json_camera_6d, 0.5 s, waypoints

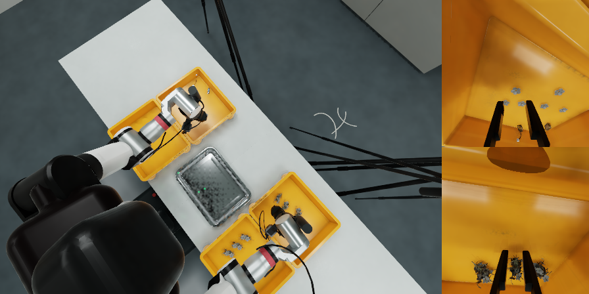R 300 334 947, 1 18 98, -74 -66 13, 23. L -125 -158 1014, -3 26 96, -94 -34 6, 31. Camera 1019, 0 -18 -98
{"right": {"position": [0.300, 0.334, 0.947], "rotation": [-0.676, 0.725, -0.129, -0.737, -0.664, 0.127], "gripper": 0.023}, "left": {"position": [-0.125, -0.158, 1.014], "rotation": [-0.345, 0.902, -0.257, -0.938, -0.341, 0.062], "gripper": 0.031}}

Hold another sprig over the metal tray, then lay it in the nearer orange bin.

{"right": {"position": [0.300, 0.333, 0.953], "rotation": [-0.665, 0.735, -0.133, -0.747, -0.653, 0.124], "gripper": 0.009}, "left": {"position": [-0.125, -0.157, 1.014], "rotation": [-0.346, 0.901, -0.261, -0.937, -0.343, 0.059], "gripper": 0.032}}
